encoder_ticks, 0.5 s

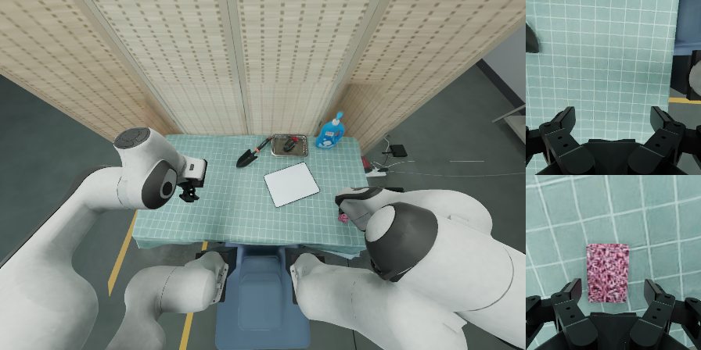R joints 8 9 -43 -161 23 167 -88, 270 -490 41, -1 -1 -100, -25 -97 2, 72. L joints -1 -40 1 -153 0 112 45, 332 249 317, -1 -1 -100, -100 0 1, 85. Camera 152 -25 891, 38 2 -92, 2 -100 -1
2139,2153,1560,212,2309,3947,1049,72,2037,1592,2058,311,2048,3322,2558,85

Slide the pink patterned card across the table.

2130,2155,1582,220,2339,3940,1040,72,2037,1592,2058,311,2048,3322,2558,85
